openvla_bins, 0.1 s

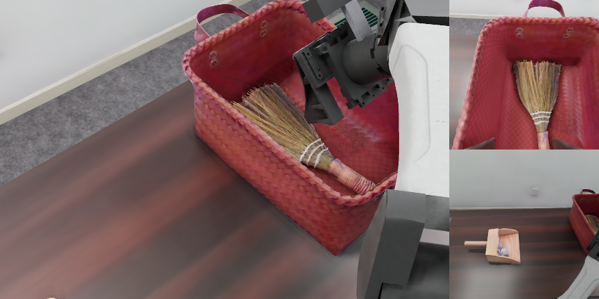R 145 -62 797, -48 9 87, 73 -51 45, 74. Camera 777, 0 -63 -78

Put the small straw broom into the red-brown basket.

128 128 127 128 128 128 254
